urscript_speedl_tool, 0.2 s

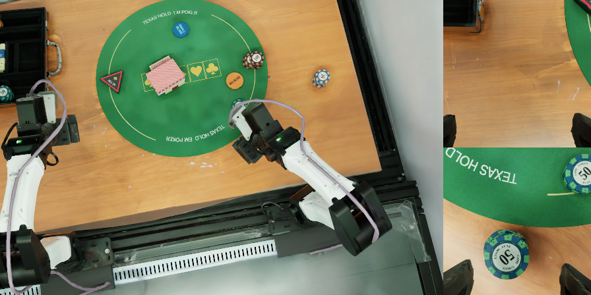R 73 1349 372, -29 91 29, 70 0 72, 59. L -415 1290 389, -6 88 47, 99 0 12, 81. Camera 1417, 0 97 25, 100 0 0

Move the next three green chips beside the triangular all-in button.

speedl(in_tool([-0.001, -0.001, 0.008, 0.00, 0.00, 0.00]), a=5) # right
rq_move(85) # right
speedl(in_tool([0.000, 0.000, 0.000, 0.00, 0.00, 0.00]), a=5) # left
rq_move(22) # left
